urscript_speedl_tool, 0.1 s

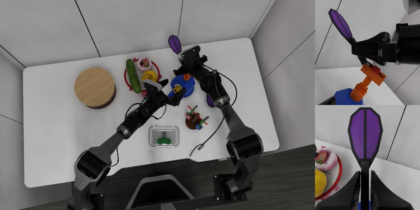R 104 1019 487, -38 60 71, 88 0 47, 10. L 70 1039 371, 70 23 68, 70 -44 -56, 89. Camera 1257, 0 96 27, 100 0 0

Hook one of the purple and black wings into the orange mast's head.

speedl(in_tool([0.000, 0.000, 0.000, 0.00, 0.00, 0.00]), a=5) # right
rq_move(255) # right
speedl(in_tool([0.000, 0.000, 0.000, 0.00, 0.00, 0.00]), a=5) # left
rq_move(24) # left
